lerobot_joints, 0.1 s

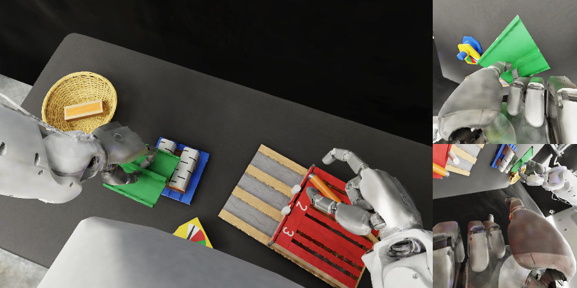R joints 132 -57 -68 120 -50 -41 -2, 417 -127 240, 17 72 -67, -98 22 -1, 50, tips -49 -67 197, -47 -128 196, -21 -78 98, -2 -81 93, 17 -87 81. L joints 125 -42 -78 113 -76 -27 -21, 356 215 102, -8 -11 -99, 99 -7 -8, 7, tips -39 91 189, -39 105 188, -19 78 100, 0 81 94, 19 84 83. Camera 197 -11 842, 34 12 -93, 34 -94 0
{"right_j1.pos": 132.0, "right_j2.pos": -57.0, "right_j3.pos": -67.6, "right_j4.pos": 120.5, "right_j5.pos": -49.9, "right_j6.pos": -40.6, "right_j7.pos": -2.0, "right_grip.pos": 53, "right_thumb_x.pos": -49.4, "right_thumb_y.pos": -66.8, "right_thumb_z.pos": 197.4, "right_index_x.pos": -46.8, "right_index_y.pos": -127.8, "right_index_z.pos": 195.8, "right_middle_x.pos": -21.2, "right_middle_y.pos": -78.4, "right_middle_z.pos": 97.9, "right_ring_x.pos": -2.4, "right_ring_y.pos": -81.2, "right_ring_z.pos": 92.6, "right_little_x.pos": 17.0, "right_little_y.pos": -86.8, "right_little_z.pos": 81.4, "left_j1.pos": 125.2, "left_j2.pos": -41.9, "left_j3.pos": -78.2, "left_j4.pos": 113.5, "left_j5.pos": -76.2, "left_j6.pos": -27.5, "left_j7.pos": -20.5, "left_grip.pos": 7, "left_thumb_x.pos": -39.1, "left_thumb_y.pos": 91.3, "left_thumb_z.pos": 189.1, "left_index_x.pos": -39.1, "left_index_y.pos": 105.4, "left_index_z.pos": 188.4, "left_middle_x.pos": -18.8, "left_middle_y.pos": 78.3, "left_middle_z.pos": 100.3, "left_ring_x.pos": -0.3, "left_ring_y.pos": 81.4, "left_ring_z.pos": 93.9, "left_little_x.pos": 19.3, "left_little_y.pos": 84.1, "left_little_z.pos": 82.7}

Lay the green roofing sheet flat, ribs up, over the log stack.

{"right_j1.pos": 132.0, "right_j2.pos": -57.0, "right_j3.pos": -67.6, "right_j4.pos": 120.5, "right_j5.pos": -49.9, "right_j6.pos": -40.6, "right_j7.pos": -2.0, "right_grip.pos": 56, "right_thumb_x.pos": -49.2, "right_thumb_y.pos": -67.5, "right_thumb_z.pos": 197.3, "right_index_x.pos": -46.5, "right_index_y.pos": -127.1, "right_index_z.pos": 195.8, "right_middle_x.pos": -21.1, "right_middle_y.pos": -78.4, "right_middle_z.pos": 97.9, "right_ring_x.pos": -2.4, "right_ring_y.pos": -81.2, "right_ring_z.pos": 92.5, "right_little_x.pos": 17.0, "right_little_y.pos": -86.9, "right_little_z.pos": 81.3, "left_j1.pos": 125.5, "left_j2.pos": -31.0, "left_j3.pos": -79.2, "left_j4.pos": 112.5, "left_j5.pos": -67.6, "left_j6.pos": -31.6, "left_j7.pos": -23.0, "left_grip.pos": 0, "left_thumb_x.pos": -39.2, "left_thumb_y.pos": 91.1, "left_thumb_z.pos": 189.2, "left_index_x.pos": -39.1, "left_index_y.pos": 105.5, "left_index_z.pos": 188.5, "left_middle_x.pos": -18.8, "left_middle_y.pos": 78.3, "left_middle_z.pos": 100.3, "left_ring_x.pos": -0.3, "left_ring_y.pos": 81.4, "left_ring_z.pos": 93.9, "left_little_x.pos": 19.3, "left_little_y.pos": 84.1, "left_little_z.pos": 82.7}
